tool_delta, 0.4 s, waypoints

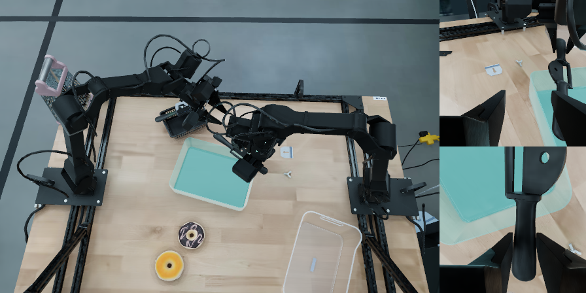R 116 901 348, -6 100 -8, 63 10 77, 19. L 11 858 486, 81 41 -43, -45 -4 -89, 37. Camera 1029, 1 91 41, 100 -1 0

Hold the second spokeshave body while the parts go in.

R462514508507499520481 L484512553464513515505
